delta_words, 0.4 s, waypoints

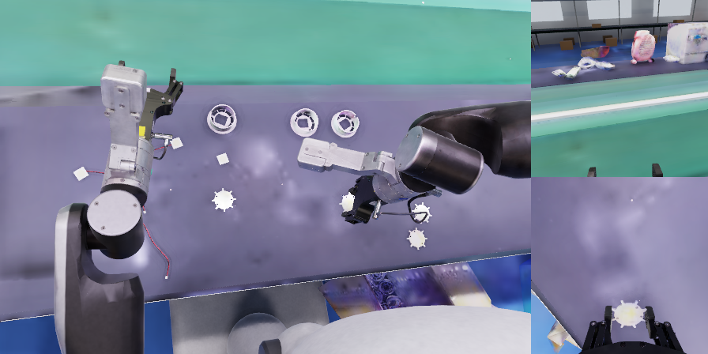R 294 644 129, 1 100 -1, 33 1 94, 40. L -74 560 301, 4 27 96, 100 2 -5, 69. Camera 707, 19 95 25, 98 -20 0

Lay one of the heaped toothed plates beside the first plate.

R left 115 down 1 away 9 ccw 2 close 11
